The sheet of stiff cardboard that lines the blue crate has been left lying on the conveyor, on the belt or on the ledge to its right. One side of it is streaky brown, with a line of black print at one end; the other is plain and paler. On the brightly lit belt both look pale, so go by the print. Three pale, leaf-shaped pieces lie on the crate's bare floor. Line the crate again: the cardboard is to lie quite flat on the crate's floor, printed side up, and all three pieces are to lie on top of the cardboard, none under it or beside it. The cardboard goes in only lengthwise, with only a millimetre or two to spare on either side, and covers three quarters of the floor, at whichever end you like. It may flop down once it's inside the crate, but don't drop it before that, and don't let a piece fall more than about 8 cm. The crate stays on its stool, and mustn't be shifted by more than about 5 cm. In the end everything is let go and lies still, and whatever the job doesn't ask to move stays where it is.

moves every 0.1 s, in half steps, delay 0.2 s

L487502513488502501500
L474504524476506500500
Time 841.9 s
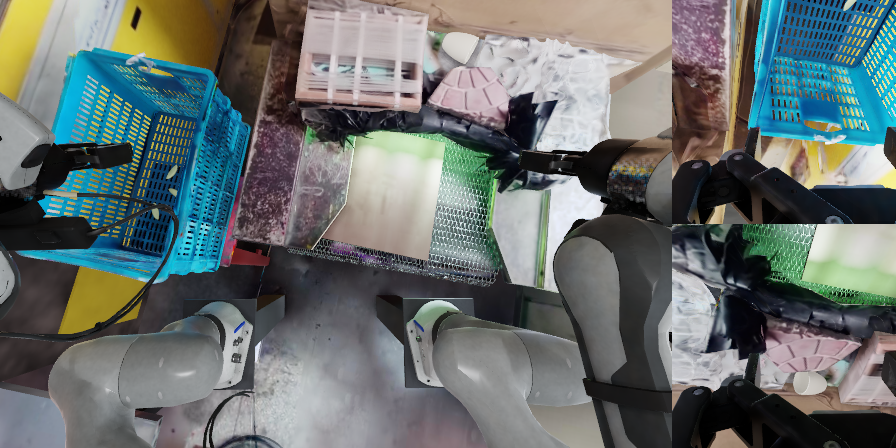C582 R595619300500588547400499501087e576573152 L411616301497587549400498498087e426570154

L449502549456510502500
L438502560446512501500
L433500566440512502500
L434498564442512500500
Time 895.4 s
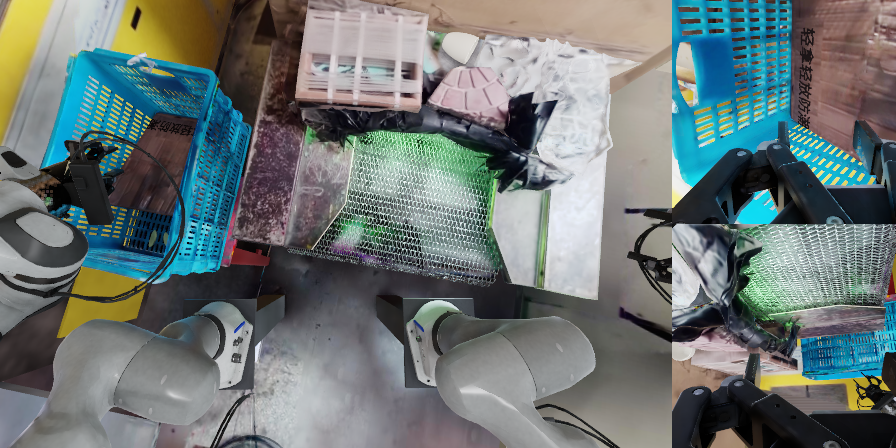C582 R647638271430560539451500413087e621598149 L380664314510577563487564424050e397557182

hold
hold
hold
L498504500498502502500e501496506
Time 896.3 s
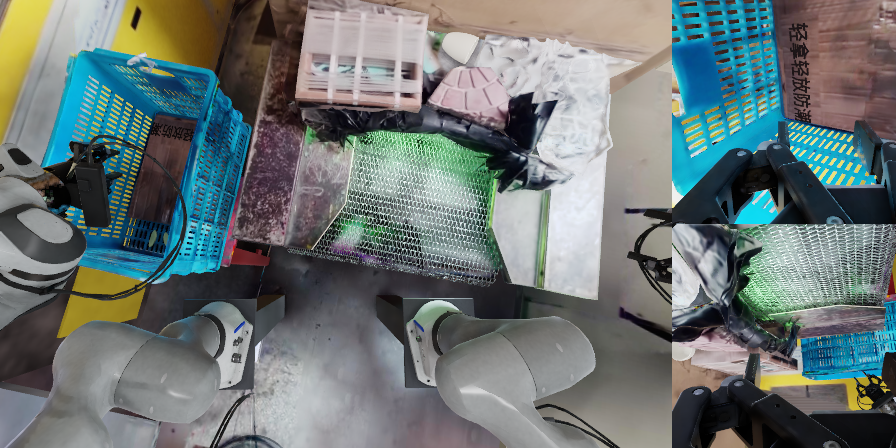C582 R647638271430560539451500413087e621598149 L377669313507584554470554421050e402553191

L470572475455546528500e551474623
L477584470449550525500e547486639
L482594462448554519500e542502647
L491602451447556509500e534518648
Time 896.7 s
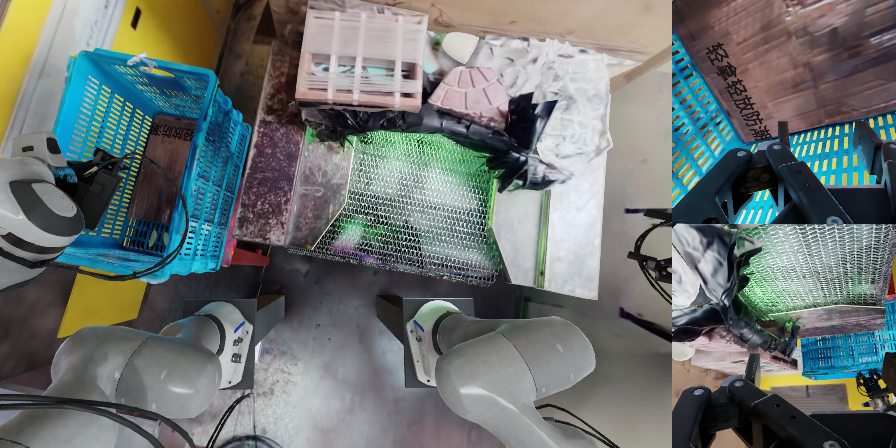C582 R647638271430560539451500413087e621598149 L372685308501597524435519426050e411548215

L501608444446554499500e522534645
L512606441446552493500e515548638
L520604438451548487500e508558627
L524596434456542482500e500562608
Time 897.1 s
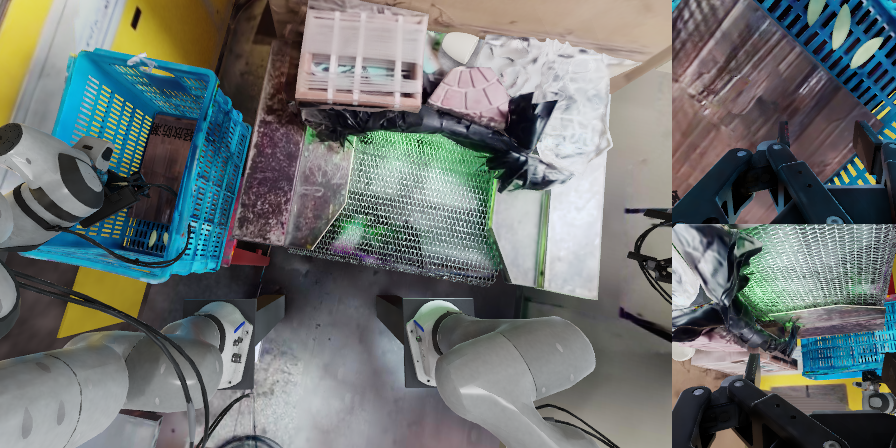C582 R647638271430560539451500413087e621598149 L372707295500599484410493458050e417554244

L526582436462536478500e492560588
L527566446470528477500e490554567
L524548460478518482500e491542547
L514526477487508489500e494524526
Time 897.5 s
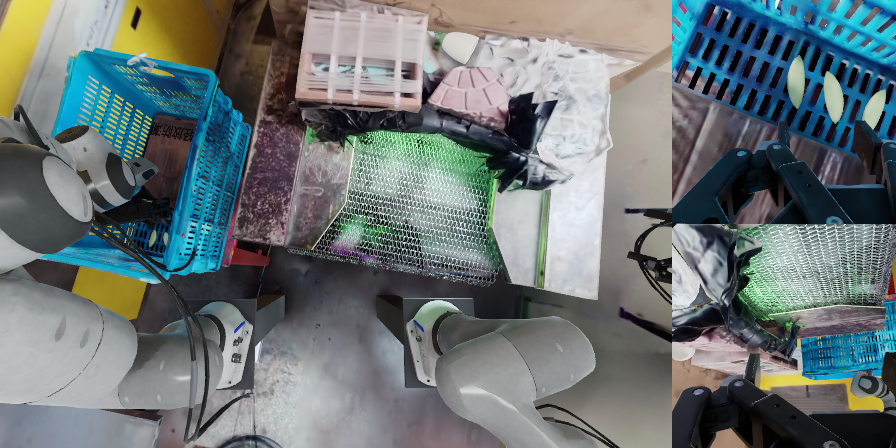C582 R647638271430560539451500413087e621598149 L377725282505589455401498486050e417565263

L507508493496504496500e497508508
L504498498
L504498498
hold
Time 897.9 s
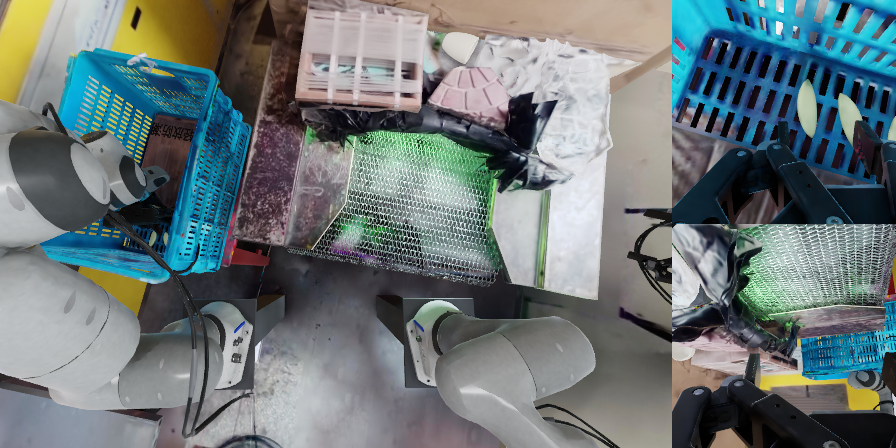C582 R647638271430560539451500413087e621598149 L379728279506587450400502490050e417570268

hold
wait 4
L506526482500496498487
L512552463500494498487
L510562459500496498490
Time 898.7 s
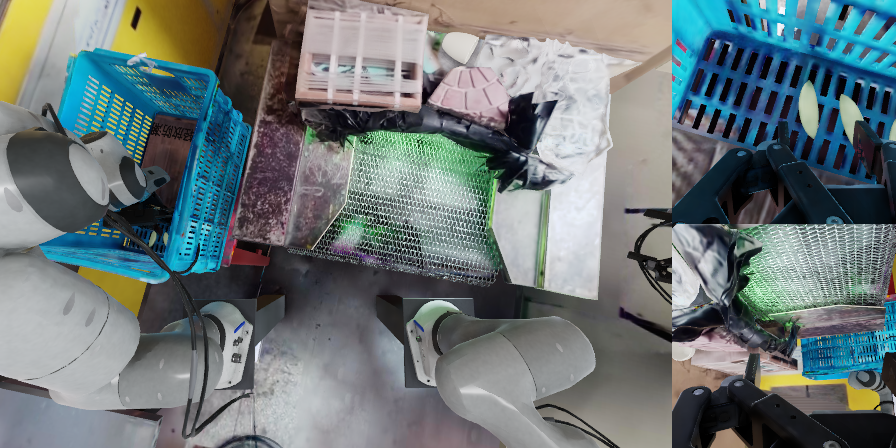C582 R647638271430560539451500413087e621598149 L380729278507586450401502489047e416571269

L506552474
L505528488
L503520488
L501514492
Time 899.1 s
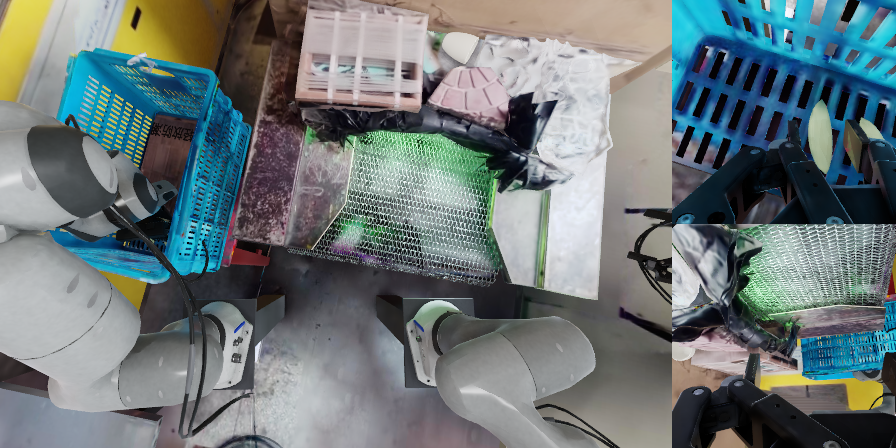C582 R647638271430560539451500413087e621598149 L381740271509586450401503488037e414576273

L500510498
L500508502
L500508502
L500506502500500500463
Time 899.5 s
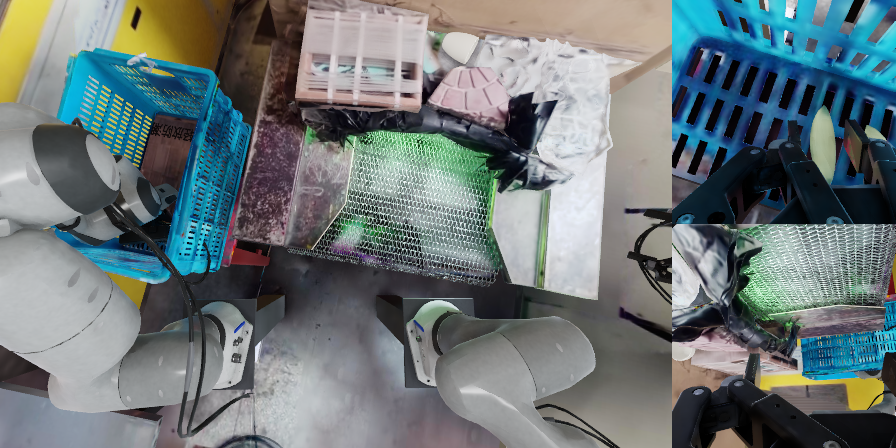C582 R647638270430560539451500413087e621598149 L381741270509586450401503488037e414577275

L500504502500500500463
L502502502500500500467
L500502500500500500477
L500502500500500500481
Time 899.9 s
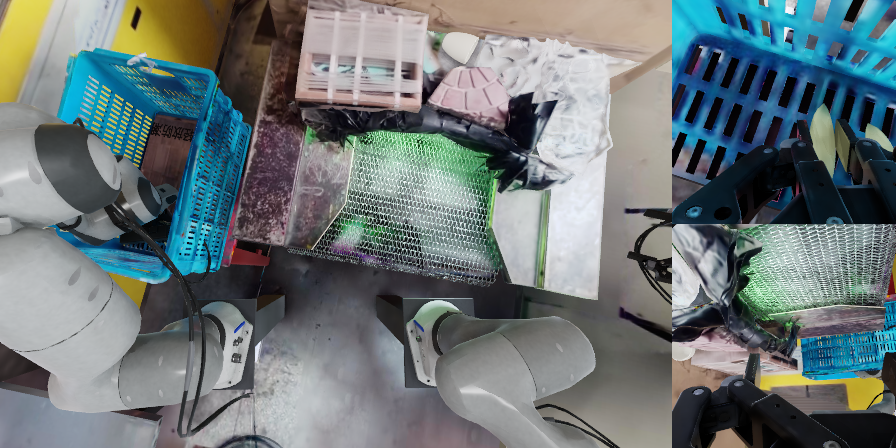C582 R647638271430560539451500413087e621598149 L382742270509586450401503488019e414577275

L500502500500500500481
L500502500500500500481
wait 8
L500484500
L500466498
L504446526504500500490
L507440553506500501490
L514458588510500503490
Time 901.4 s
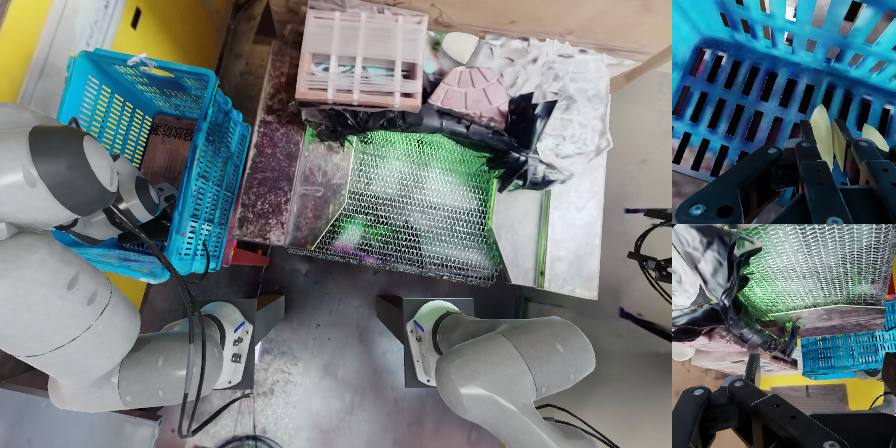C582 R647638271430560539451500413087e621598149 L382737272509587452401503488019e415574272

L516478602512500503490
L517500594510500501490
L513512574508500501490
L503526536
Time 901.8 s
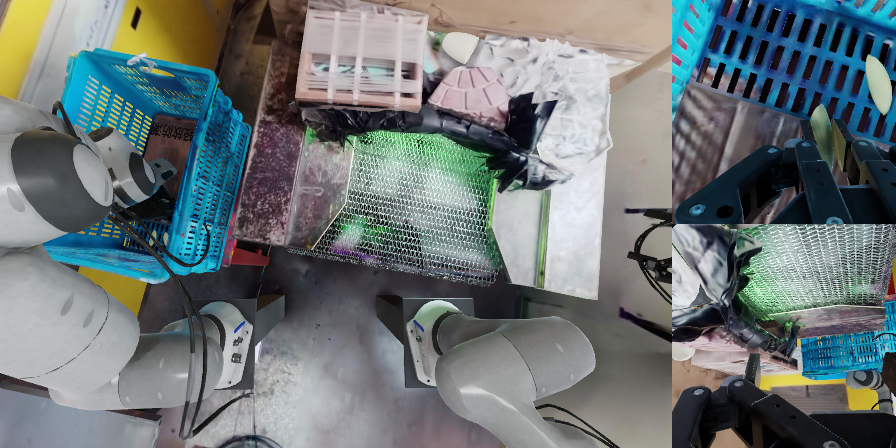C582 R647638271430560539451500413087e621598149 L385731292507591460401503488019e417571270

L503532510
L500524498
L498512504
hold
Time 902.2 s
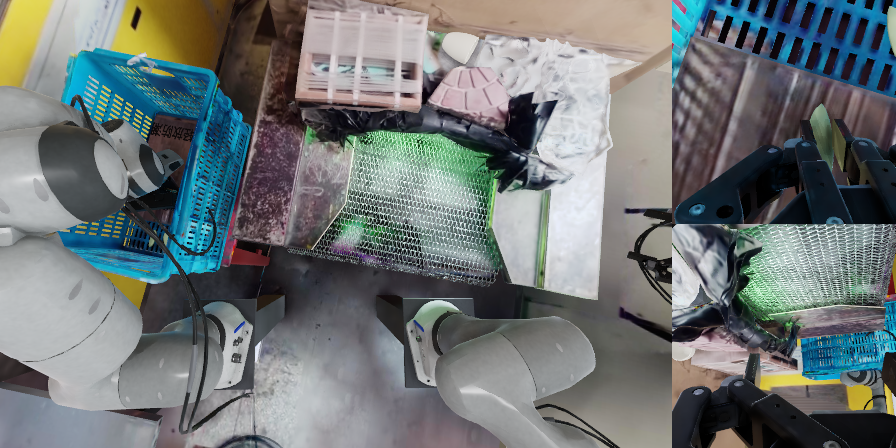C582 R647638271430560539451500413087e621598149 L385738296506592461401502488019e418575274

hold
hold
hold
L502498500498500498518
L502496500498500500518
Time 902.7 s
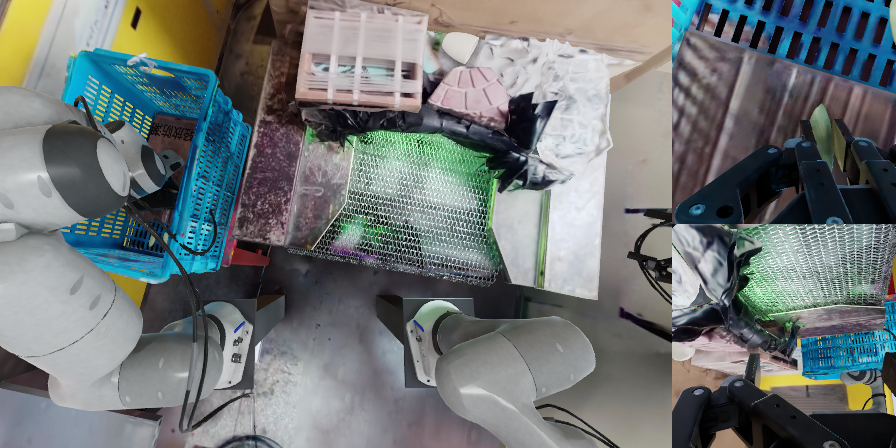C582 R647638271430560539451500413087e621598149 L385738296507592461401502488019e417576274

L500482502500500500518
L500470502500500500510
L476458478494500499500
L452458455490502499500
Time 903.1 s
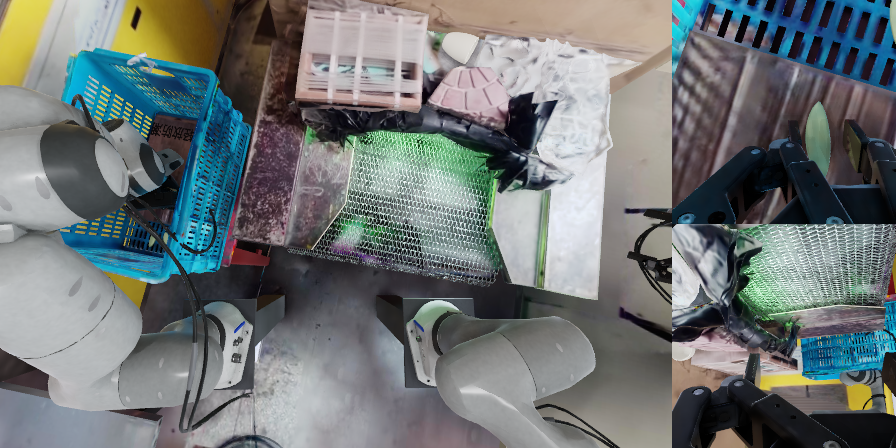C582 R647638271430560539451500413087e621598149 L386735297507592462401503488037e417574273

L428474435486504501500
L424488429484504498500
L441498444486502499500
L459500466492502499500
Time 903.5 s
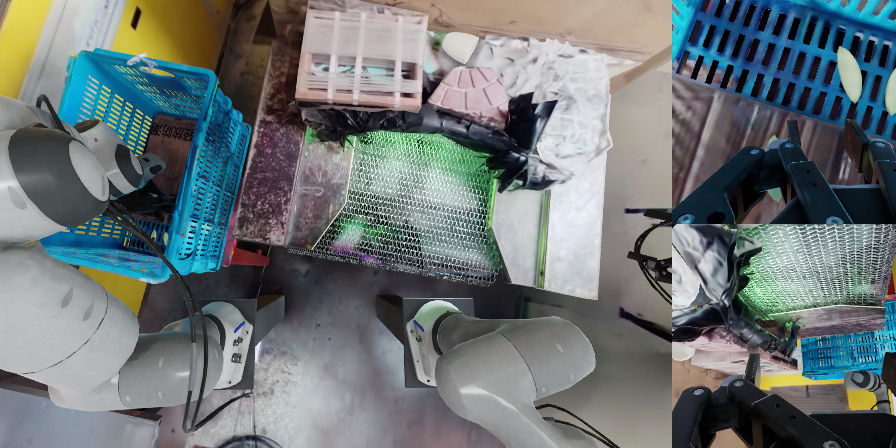C582 R647638270430560539452500413087e621598149 L373729285508588453401503490037e414571270

L485498489
L496498496
hold
hold
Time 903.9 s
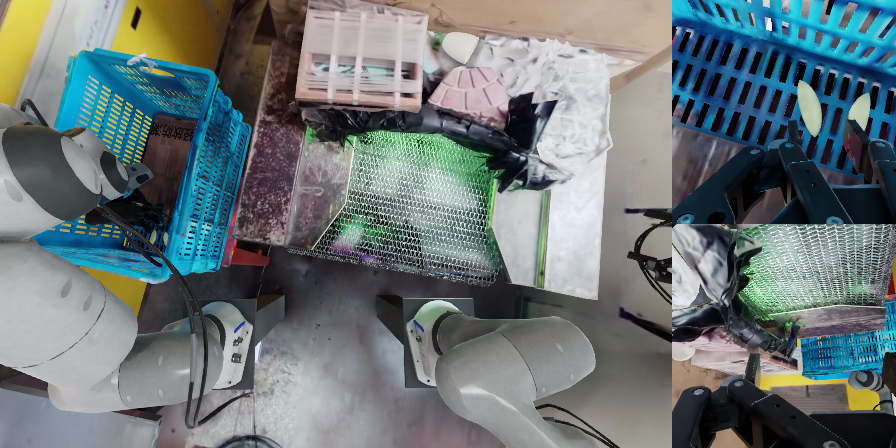C582 R647638271430560539452500413087e621598149 L368729281508587451401503490037e412573270

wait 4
L506526482500498500500
L512552463
L512562463
L506552474
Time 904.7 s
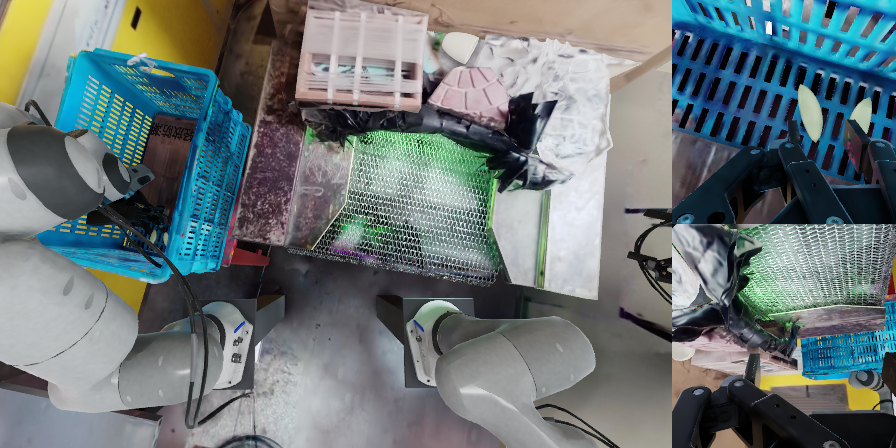C582 R647638271430560539452500413087e621598149 L369733277508586449401503489037e412575272

L503526488
L503520488
L503514494
L504510500
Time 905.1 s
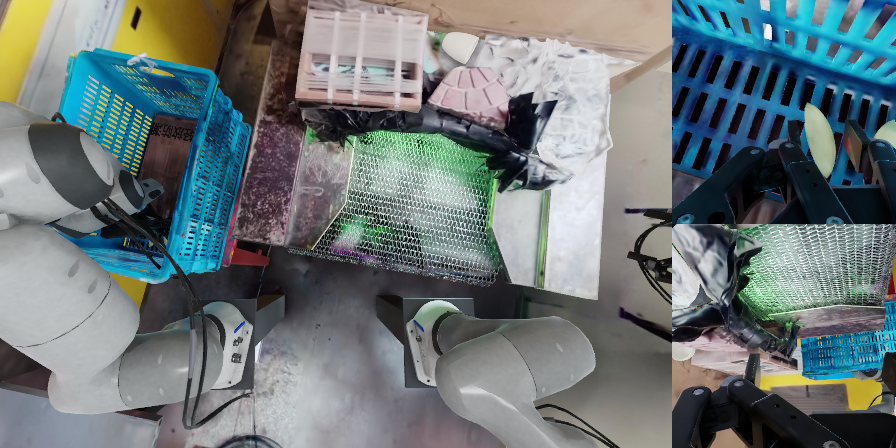C582 R647638270430560539452500413087e621598149 L370741272508586450401503490037e410579276

L502508504
L502508504
L500506502502498500463
L502504502502498500463
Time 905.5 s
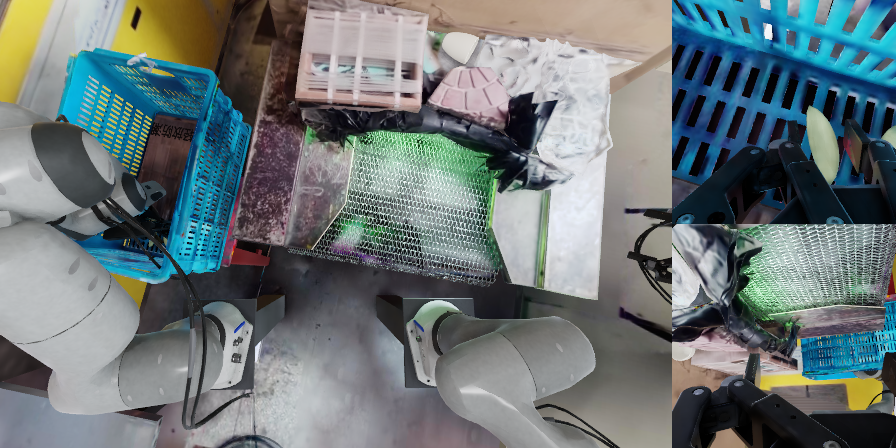C582 R647638271430560539452500413087e621598149 L370742272507586450401503490037e410580276

L500504502502498500466
L502500504500500500477
L502500504500500500480
L502500502500500500480
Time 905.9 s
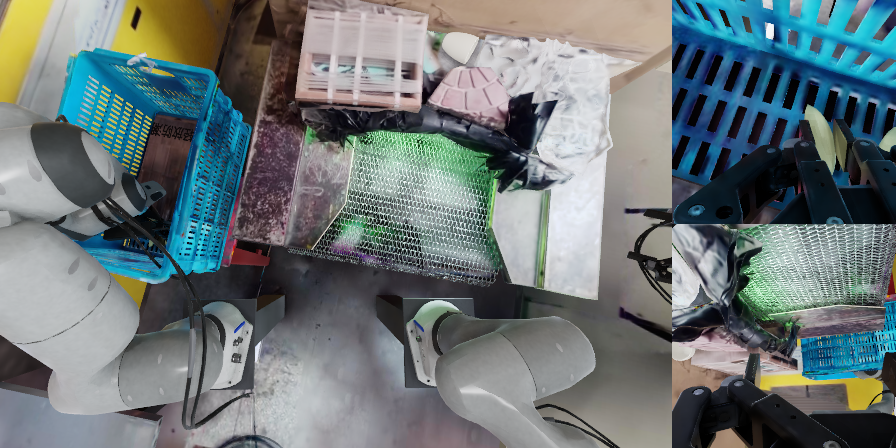C582 R647638271430560539452500413087e621598149 L370742272508586450401503489020e410580276

L500500500500500500480
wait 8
L500482500
L500464500
L504446526504506500490
